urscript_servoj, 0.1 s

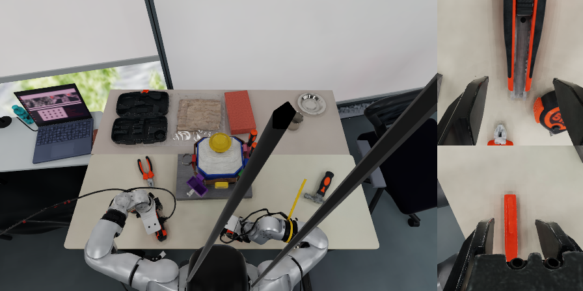R joints -48 -61 48 -47 93 67 -26, 180 -44 52, 22 45 -86, 92 -40 2, 38. L joints -60 84 -64 6 16 -51 -66, 237 240 55, 1 -1 -100, -40 91 -1, 52. Camera -2 0 981, 49 -1 -87, -1 -100 0
servoj([-0.8318, -1.0713, 0.8363, -0.8146, 1.6152, 1.1669, -0.4568]) # right
rq_move(135) # right
servoj([-1.0509, 1.4618, -1.1122, 0.0983, 0.2758, -0.8872, -1.1529]) # left
rq_move(93) # left

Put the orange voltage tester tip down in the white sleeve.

servoj([-0.8295, -1.0713, 0.8361, -0.8108, 1.6112, 1.1690, -0.4393]) # right
rq_move(139) # right
rq_move(92) # left
